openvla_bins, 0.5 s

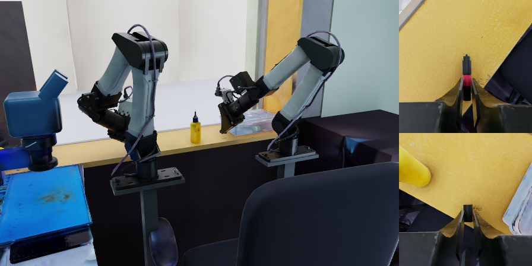R 98 -15 1384, -59 45 67, 64 -24 73, 14. L -250 30 1257, 41 29 87, 86 20 -47, 13. Camera 474, -1 -95 -32

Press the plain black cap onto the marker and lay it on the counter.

87 80 133 129 65 103 0 149 86 138 160 160 170 0
